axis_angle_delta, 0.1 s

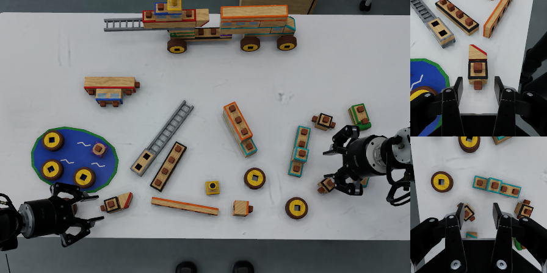R 335 -248 133, 8 27 -96, 100 -3 7, 46. L 252 272 50, 20 -68 -71, -96 -29 0, 47. Camera 166 21 1005, 26 0 -97, -1 -100 0

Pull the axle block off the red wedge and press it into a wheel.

right rotation: 0.67 -0.65 -0.35 0.1; gripper: 4.7
left position: 0.0 0.0 0.0; rotation: 0.24 0.00 0.97 0.2; gripper: 4.6
